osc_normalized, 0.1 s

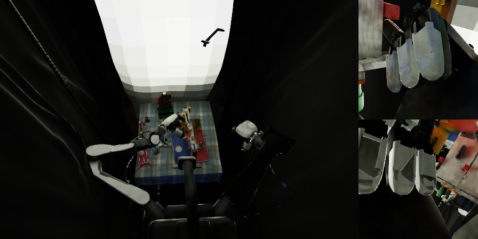R 362 -324 124, -6 46 -89, -94 -33 -11, 85, tips 37 131 72, 41 19 87, 26 79 3, 39 82 -12, 57 74 -22. L 421 -32 146, -17 -96 -21, 98 -14 -14, 61, tips 20 -116 83, 22 -33 89, 19 -76 14, 35 -76 4, 52 -75 -7. Camera -126 46 1162, 52 -3 -85, -4 -100 1

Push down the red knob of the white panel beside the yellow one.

[0.000, 0.000, 0.000, 0.000, 0.000, 0.000, -0.90, 0.000, 0.000, 0.000, 0.000, 0.000, 0.000, 0.000, 0.000, 0.000, 0.000, 0.000, 0.000, 0.000, 0.000, 0.000, -0.012, -0.002, -0.002, 0.000, 0.000, 0.000, -0.40, 0.000, 0.000, 0.000, 0.000, 0.000, 0.000, 0.000, 0.000, 0.000, 0.000, 0.000, 0.000, 0.000, 0.000, 0.000]
